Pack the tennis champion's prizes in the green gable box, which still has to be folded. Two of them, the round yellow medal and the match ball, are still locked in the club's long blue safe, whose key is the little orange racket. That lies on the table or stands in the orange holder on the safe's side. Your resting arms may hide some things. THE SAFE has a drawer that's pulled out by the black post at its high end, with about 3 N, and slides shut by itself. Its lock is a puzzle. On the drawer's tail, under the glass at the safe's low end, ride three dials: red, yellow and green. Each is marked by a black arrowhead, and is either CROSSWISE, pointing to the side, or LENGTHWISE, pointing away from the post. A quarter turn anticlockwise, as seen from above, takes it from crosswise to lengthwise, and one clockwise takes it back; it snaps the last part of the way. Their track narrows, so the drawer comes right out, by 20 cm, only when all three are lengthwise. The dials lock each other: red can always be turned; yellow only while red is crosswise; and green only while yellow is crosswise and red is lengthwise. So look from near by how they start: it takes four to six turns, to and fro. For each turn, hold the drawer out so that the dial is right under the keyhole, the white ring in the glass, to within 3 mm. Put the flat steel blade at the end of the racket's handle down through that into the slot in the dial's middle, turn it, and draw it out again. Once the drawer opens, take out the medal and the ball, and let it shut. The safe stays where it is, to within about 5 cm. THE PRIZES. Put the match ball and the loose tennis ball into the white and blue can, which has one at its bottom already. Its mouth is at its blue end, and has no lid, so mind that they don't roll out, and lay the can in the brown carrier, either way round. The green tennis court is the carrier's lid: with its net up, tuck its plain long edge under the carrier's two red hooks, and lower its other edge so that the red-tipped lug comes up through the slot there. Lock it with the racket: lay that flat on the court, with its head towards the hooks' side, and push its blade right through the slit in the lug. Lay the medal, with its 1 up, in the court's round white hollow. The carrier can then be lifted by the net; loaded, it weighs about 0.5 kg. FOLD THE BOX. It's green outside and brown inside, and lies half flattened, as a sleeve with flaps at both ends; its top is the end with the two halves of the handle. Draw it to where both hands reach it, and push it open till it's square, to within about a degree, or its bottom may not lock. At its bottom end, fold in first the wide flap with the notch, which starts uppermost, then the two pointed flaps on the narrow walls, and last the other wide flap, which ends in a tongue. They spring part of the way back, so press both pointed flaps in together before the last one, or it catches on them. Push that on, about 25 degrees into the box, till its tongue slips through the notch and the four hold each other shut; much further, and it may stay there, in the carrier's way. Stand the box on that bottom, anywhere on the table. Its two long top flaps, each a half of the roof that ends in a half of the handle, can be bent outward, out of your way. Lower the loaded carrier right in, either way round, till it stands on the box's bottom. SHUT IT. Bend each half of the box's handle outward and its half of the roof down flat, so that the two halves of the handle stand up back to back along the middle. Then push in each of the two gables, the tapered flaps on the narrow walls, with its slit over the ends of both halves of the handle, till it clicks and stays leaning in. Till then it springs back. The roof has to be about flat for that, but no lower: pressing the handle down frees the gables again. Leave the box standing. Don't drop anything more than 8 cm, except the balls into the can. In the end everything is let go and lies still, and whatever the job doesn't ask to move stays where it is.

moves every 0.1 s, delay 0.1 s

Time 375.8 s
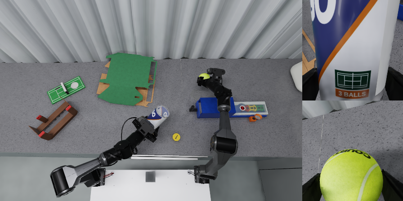C568 R576736382483570570597524500067 L500729313550555566572515433074

R463478487503497504500
R465479486503497504500
R465479485503496504500
R466479484503496504500
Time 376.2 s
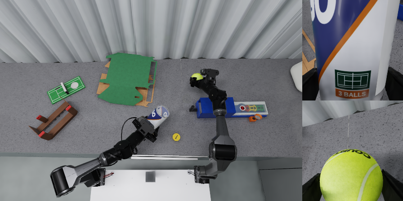C568 R563728377477566571596529504067 L500729313550555566572515433074

R466479483503496504500
R466480482502496505500
R467481482502496505500
R468481480502496505500
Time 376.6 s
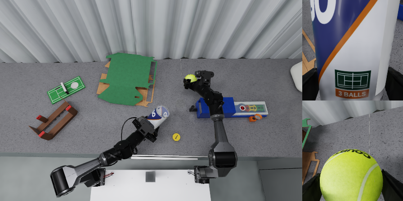C568 R552720370470563571594534510067 L500729313550555566572515433074

R469482479502496505500
R470483479502496505500
R470483478502496505500
R470484477502496505500
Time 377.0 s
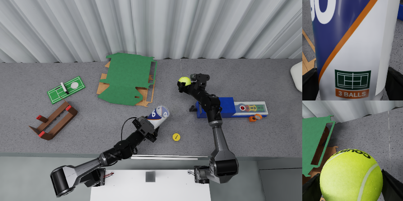C568 R542713362463560571591539515067 L500729313550555566572515433074

R472485477501496505500
R473486476501496505500
R474486475501496506500
R475487476501496506500
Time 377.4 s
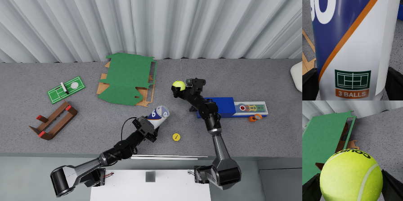C568 R532706352455556570587545520067 L500729313550555566572515433074

R476488474500496506500
R477488473500495505500
R479490474500495505500
R484494483500497504500
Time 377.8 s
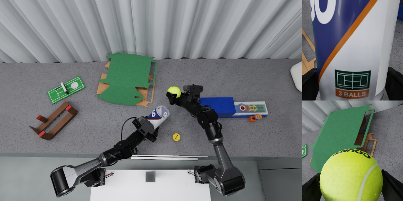C568 R525700341448553567583551525067 L500729313550555566572515433074

R487496486499498503500
R489498489499498503500
R490499490499498502500
R491500493499498502500
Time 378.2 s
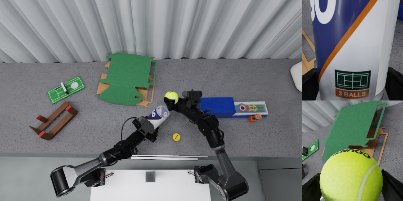C568 R522697332443550565579554527067 L500729313550555566572515433074

R492501496
R493503499500499501500
R493503501
R493503503500499501500
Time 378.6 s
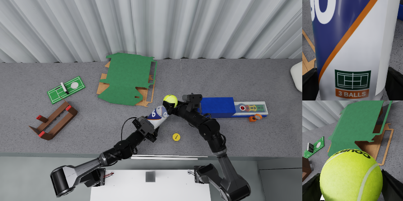C568 R520695328441549563578556529067 L500729313550555566572515433074

R493503503
R493503503
R493504504499499501500
R495505508
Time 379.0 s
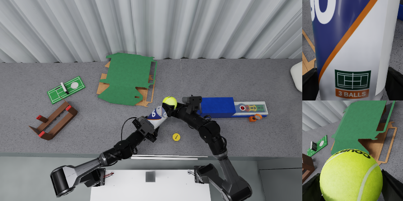C568 R519694325439548563576557530067 L500729313550555566572515433074

R495506510
R495506511
R496505511
R496505511
R496506511
R496505511
R496505511
R496505511
R496505511
R496505511
R496505511
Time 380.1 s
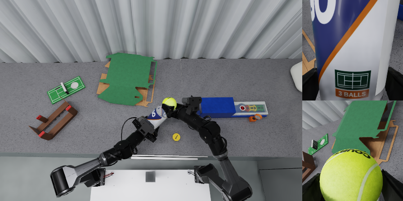C568 R519694324439549562576557531067 L500729313550555566572515433074

R497504510
R497502509
R498502508
R498502508
R498502508
R498502508
R498502508
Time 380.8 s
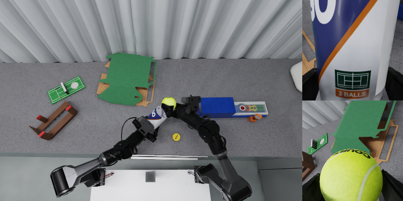C568 R518695325439549562576557531067 L500729313550555566572515433074

R498502506
R499501504
hold
hold
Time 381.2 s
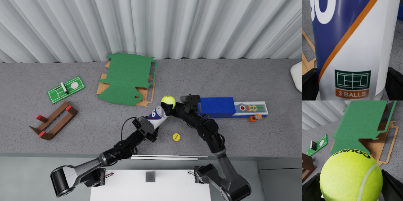C568 R518695327439549562576557530067 L500729313550555566572515433074

hold
R497507497
R495514493499498500500
R492517491
R492514489500496501500
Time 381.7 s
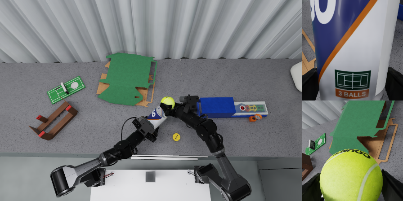C568 R517699327439550561576557529067 L500729313550555566572515433074

R491509489501496502500
R491508490502496501500
R493503492502497501500
R495502493
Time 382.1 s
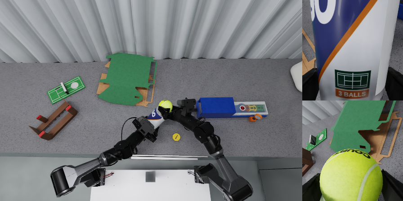C568 R515703325437549560575558532067 L500729313550555566572515433074

R497501494500498500525
R498501495500499500525
R498500495500499500515
R499500495
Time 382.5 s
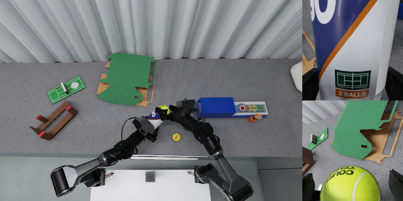C568 R514704324436549559574558533091 L500729313550556566572516433074

R499500495
R500500496
R500499496
R508491491
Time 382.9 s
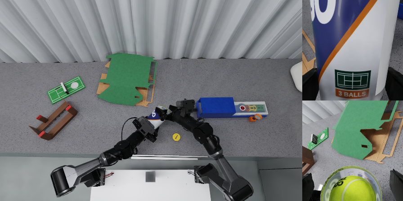C568 R514704324436549559574558533092 L500729313550556566572516432074

R515483485499499500500
R522477481498498500500 L501497500
R524473479498497500500 L502495500501500498490
R525486493498501497500 L494487507502499499490
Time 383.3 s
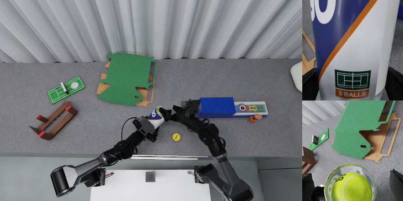C568 R519699322436548559574559532092 L500729313550555566572516432074

R527500507498505495500 L486480513502498500490
R529510519497508493500 L480474517503497501490
R521511516497506494500 L483480513502497502490
R523514517497506493495 L479488517501495504490
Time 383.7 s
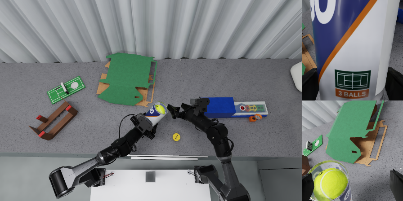C568 R528696325442550564578557527092 L497723317550553569573518434074

R527515518497508493495 L475494523501493505490
R533516521496509492500 L470495529501491506490
R525513516496507493500 L477496522500493505490
R527513515496507493500 L477497521500494505490
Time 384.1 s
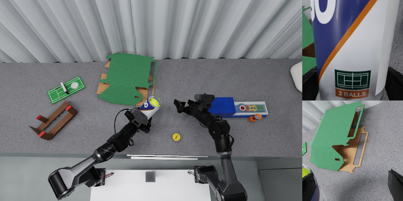C568 R537700332452555568584552518088 L489720324541554573576523440074

R531514514496508493500 L474498523500494506490
R537515516496509493500 L470499526500492507490
R528512511496506494500 L477500520499494506490
R529512510496506494495 L476500519499494506490
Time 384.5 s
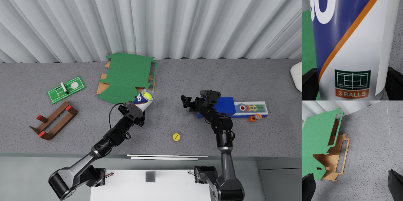C568 R547704338462559572588547508088 L480718331532556577579529446074

R533512509495507493495 L473499520499494506490
R539514510495509493500 L467498522499493507490
R529512506495506494500 L475499517499495505490
R530512504495506494495 L474499513498496505490
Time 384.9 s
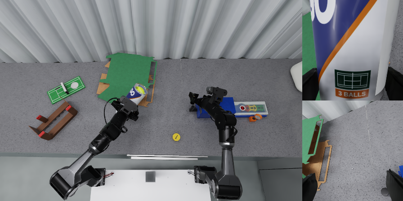C568 R558707343472562573591542499083 L470716337522558578580535452074

R534512504495507494495 L470500513497496505490
R541514504494509494500 L465499514496495506490
R531511501494507495500 L474500510497496504490
R531511499494506495500 L474500508497497504490
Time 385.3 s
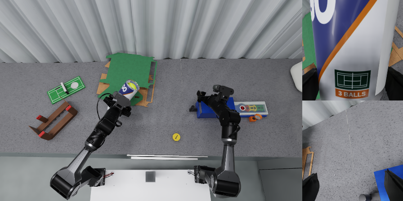C568 R569711346482566573592537489079 L459715341513561578581539455074

R535511498494507495500 L470500508497496504490
R541513498493508494500 L464499509496496504490
R531511497494506495500 L473500507497497503490
R531511494494506495495 L473500506497497503490
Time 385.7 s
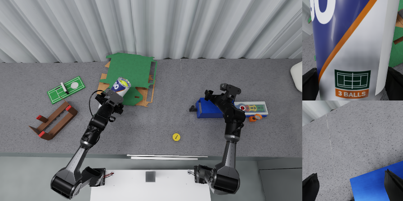C568 R581714347492569572592532479079 L448714344506564576580543458074

R534511492493507495495 L471501506496497503490
R541512491493508495500 L465501507496497503490
R531510492494506496500 L474502505497498502490
R531510490493506496500 L475503505497498502490
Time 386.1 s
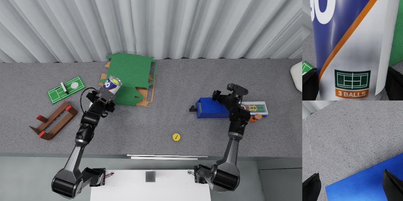C568 R593717347501573569591527470074 L436714345499567574580546460074

R534510488493507496500 L471503505496497503490
R540512485492508495500 L466502505496497503490
R530509486493506496500 L474502504497498502490
R529509484493506497495 L475503504496498501490
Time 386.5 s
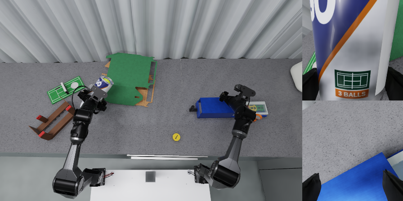C568 R604721346509575565589522461074 L425714345492570571578549461074

R532509482492507497495 L472504504496498501490
R538511479491508496500 L467504503496497502490
R528509482492506497500 L476504502497498501490
R528509480492506497500 L475504502497498500490
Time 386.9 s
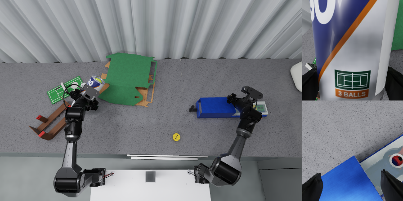C568 R615724343517578560586518453070 L414714345486572568577551462074

R530509478492506497500 L472505502497498500490
R535510474491507497500 L466505502496498501490
R527507478492506498500 L476505502497499500490
R526507476492506498495 L476505500497499500490
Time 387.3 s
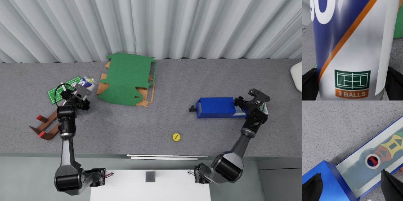C568 R628728338524581553582512444070 L400715345479575563576553463074

R527508473491506498495 L473505499497499500490
R532510468490508498500 L469506498496498500490
R524507473491506499500 L477505499
R523507472491506499495 L478505496498499498490
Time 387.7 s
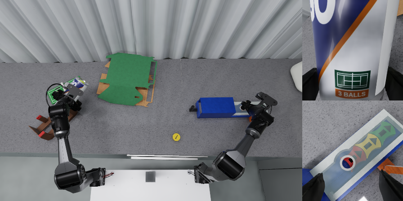C568 R637731333529583548578508438065 L391716343475576559575554462074

R524507469491506499495 L476505493498500498490
R528508464490507499500 L471505490498500498490
R520506469491506499500 L480505493
R509502480494503500500 L480505491498500498490
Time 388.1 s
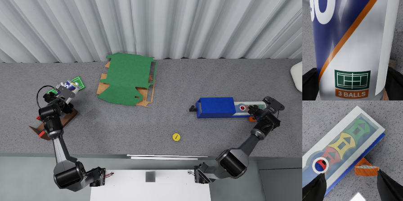C568 R646734327533585540574504433061 L380717339472578556574555461074

R501499488496501500500 L477506488497500498490
R498498492497500500500 L474507485496500498490
R497497493 L479506488497500498490
R498497493 L484506490498500497490
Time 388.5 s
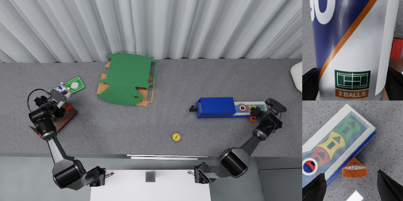C568 R648735325533586538573502431061 L370718334469580551573554459074

R498496494 L488505491499500497490
R498496494 L491504492500501496490
R497495493 L496503497501501496490
R497495493 L499503499501501496490
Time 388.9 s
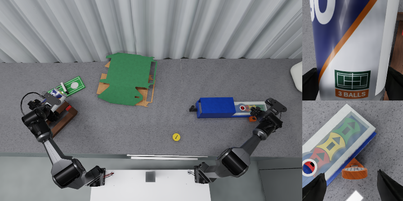C568 R649736325533586538573502431061 L363719329467581548573554458074

R497495493499500499500 L500503499501501495490
R497495493 L500503499501501495490
R497496493 L500503499501500495490
R496497493 L501503500501500496490
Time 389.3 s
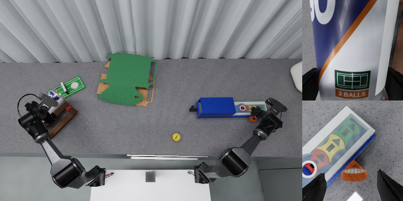C568 R649735326534586539573502432061 L360720326466582546572554457074

R495497492 L501503501502501496490
R495497492 L501504501502501496490
R495497493 L502504501502501495490
R495497493 L505503504502501495490
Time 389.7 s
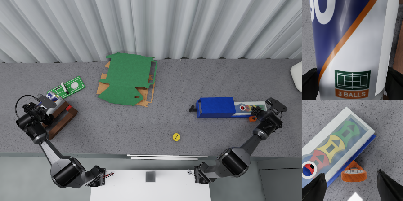C568 R650735326534585539573502432061 L358720325465582545572554456074

R495498492 L507503505502501494490
R495497492 L508503506503501494490
R495497493 L508502506503501495490
R495498493 L509502506503501495490
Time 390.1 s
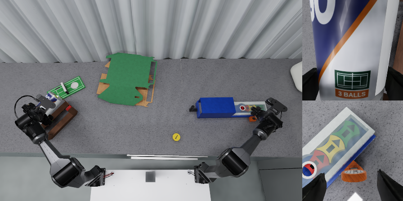C568 R650735326534585539573502432061 L357720324465583544572554456074

R495497492 L509502506503501495490
R495497492 L509502506503501495490
R495497493 L509502506503501495490
R495497492 L509502506503501495490
R495497492 L508502505502501495490
R495497493 L505502503502500497490
R495498493 L503502501
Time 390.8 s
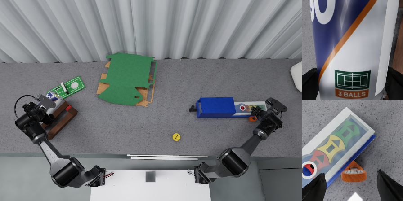C568 R650735326534585539573502432061 L358720325468583546573553457074

R495498492 L502502501
R495497492 L501502501
R495497492
R495498492
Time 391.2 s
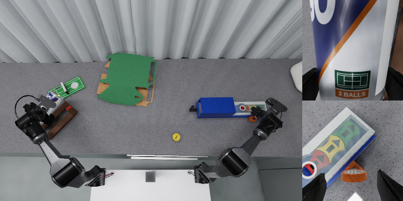C568 R650735326534585539573502432061 L359721325469583546574552456074

R495498492
R495497492
R495497492
R495498492 L501499501
R495498492 L500498501
R495497492
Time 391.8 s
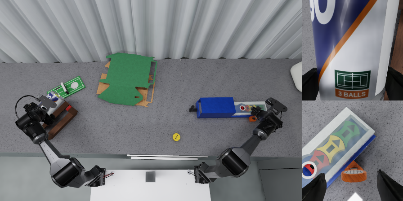C568 R650735326534585539573502432061 L359721326469583546574552457074

R495497492
R495498492 L501511499497500498490
R495497492 L501524499493501497490
R495498493 L501534498490501495490
R495498492 L499541496488501495490
R495497492 L498535493488502496490
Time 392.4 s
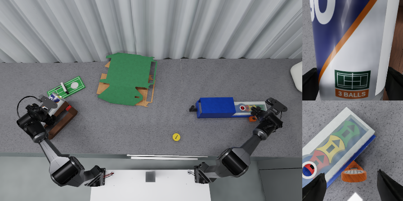C568 R650735326534585539573502432061 L359727325472586542576547454074

R495497493 L497527490489502496490
R495497492 L498522491488502499490
R495498492 L500523490486502501490
R495498492 L500527490484501500490
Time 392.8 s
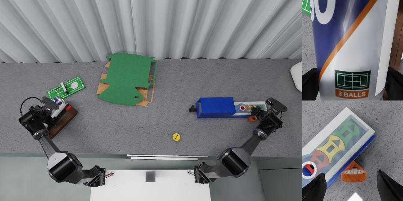C568 R650735326534585539573502432061 L358735324475590534576540449074

R495497492 L503532491483501499490
R495497492 L504534490484500498490
R495498492 L505534489484500497490
R495498492 L505529488486500497490
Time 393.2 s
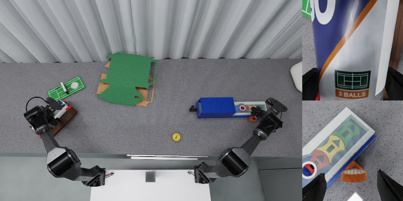C568 R650735326534585539573502432061 L358744324475594523576534444074

R495497492 L505524489488501496490
R495498492 L505516488490501497490
R495497492 L504509488492501498490
R495497492 L504506488493501499515
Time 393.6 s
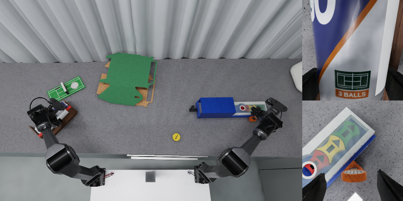C568 R650735326534585539573502432061 L358750324478596517577528443074

R495497492 L505504488493501499515
R495498492 L505504488493501499512
R495498492 L505505488493501499500
R495498493 L504504488493501499500
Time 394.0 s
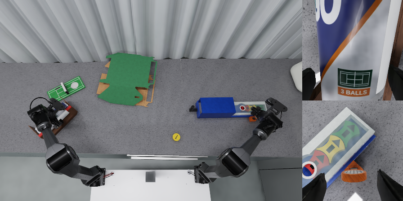C568 R650735326534585539573502432061 L358750324478596517577528443087

R495498493 L504504488493501499500
R495498493 L504505488493501499500
R495498493 L510491483496501500500
R495498493 L516477478498501502500
R495498494 L517463481502499504500
R497499495 L515457485505497505500
